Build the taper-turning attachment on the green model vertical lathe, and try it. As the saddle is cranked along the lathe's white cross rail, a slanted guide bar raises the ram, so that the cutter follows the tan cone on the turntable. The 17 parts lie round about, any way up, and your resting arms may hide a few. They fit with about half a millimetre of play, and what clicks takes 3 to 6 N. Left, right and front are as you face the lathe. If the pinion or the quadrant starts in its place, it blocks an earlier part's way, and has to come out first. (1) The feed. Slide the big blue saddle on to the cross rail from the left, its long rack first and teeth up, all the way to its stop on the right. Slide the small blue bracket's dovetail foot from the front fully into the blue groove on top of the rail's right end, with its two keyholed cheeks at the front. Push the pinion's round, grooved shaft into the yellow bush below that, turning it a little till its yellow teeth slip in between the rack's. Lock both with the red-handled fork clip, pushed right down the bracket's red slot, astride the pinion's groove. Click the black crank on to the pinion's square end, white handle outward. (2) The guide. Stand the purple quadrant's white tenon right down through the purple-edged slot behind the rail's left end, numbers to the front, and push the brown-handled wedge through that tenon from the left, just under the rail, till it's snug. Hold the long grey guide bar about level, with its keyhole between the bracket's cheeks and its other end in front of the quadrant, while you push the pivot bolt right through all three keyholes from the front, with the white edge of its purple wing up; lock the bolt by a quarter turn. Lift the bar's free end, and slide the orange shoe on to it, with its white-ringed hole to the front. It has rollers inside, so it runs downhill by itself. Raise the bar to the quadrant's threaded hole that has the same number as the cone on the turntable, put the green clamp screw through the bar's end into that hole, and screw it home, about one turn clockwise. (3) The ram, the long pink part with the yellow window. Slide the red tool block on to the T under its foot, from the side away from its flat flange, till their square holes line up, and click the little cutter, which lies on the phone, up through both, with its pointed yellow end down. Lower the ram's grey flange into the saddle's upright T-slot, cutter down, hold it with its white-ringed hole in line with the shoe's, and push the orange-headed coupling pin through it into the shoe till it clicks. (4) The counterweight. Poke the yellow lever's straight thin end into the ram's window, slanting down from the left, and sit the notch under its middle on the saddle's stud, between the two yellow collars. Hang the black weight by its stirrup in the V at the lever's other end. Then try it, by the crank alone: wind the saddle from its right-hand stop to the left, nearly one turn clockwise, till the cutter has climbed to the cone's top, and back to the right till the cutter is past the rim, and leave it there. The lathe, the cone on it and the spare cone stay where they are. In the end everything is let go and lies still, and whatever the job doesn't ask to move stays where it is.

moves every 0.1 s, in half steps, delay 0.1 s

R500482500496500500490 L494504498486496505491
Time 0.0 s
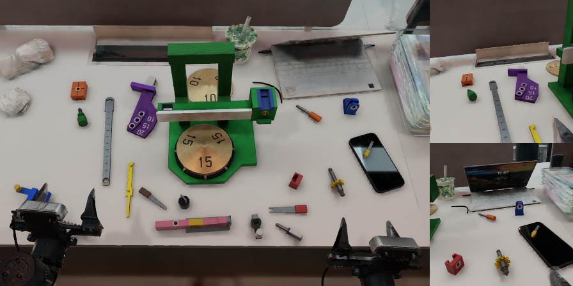C561 R578673305507504600599508493088 L430672318502504600600502498088

R500462498494498498490 L486510497470492508491
R500418504498498498485 L482496499461492513485
R501390510502498498490 L480486499457492515489
R502398534500500496485 L474492504451492517487
R506420552494502494490 L468508506443490520492
